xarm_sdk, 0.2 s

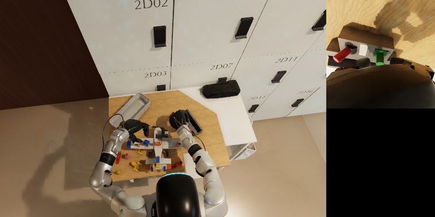R 443 -92 71, 34 -37 -86, 73 68 -1, 34, tips -30 62 131, -29 103 126, -56 43 54. L 327 111 151, -31 -40 -86, 77 -63 1, 24, tips 7 68 130, 3 97 131, 43 42 58. Camera -32 39 1115, 47 -3 -88, -7 -100 0
right.set_servo_cartesian([443.3, -91.9, 70.9, -179.5, 30.3, 133.5])
right.set_gripper_position(303)
right.move_thumb(-30.0, 62.3, 130.8)
right.move_index(-29.4, 102.7, 126.3)
right.move_middle(-56.1, 42.6, 53.6)
left.set_servo_cartesian([327.2, 111.1, 150.7, 179.0, 30.2, 50.2])
left.set_gripper_position(212)
left.move_thumb(6.8, 68.1, 129.6)
left.move_index(3.2, 97.2, 131.4)
left.move_middle(43.2, 41.5, 58.3)

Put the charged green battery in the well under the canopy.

right.set_servo_cartesian([443.9, -92.7, 66.4, -179.1, 30.0, 133.8])
right.set_gripper_position(358)
right.move_thumb(-29.8, 63.1, 130.7)
right.move_index(-29.2, 102.0, 126.1)
left.set_servo_cartesian([327.2, 111.1, 150.6, 179.1, 30.1, 50.3])
left.set_gripper_position(266)
left.move_thumb(6.6, 69.0, 129.4)
left.move_index(3.0, 96.4, 131.2)
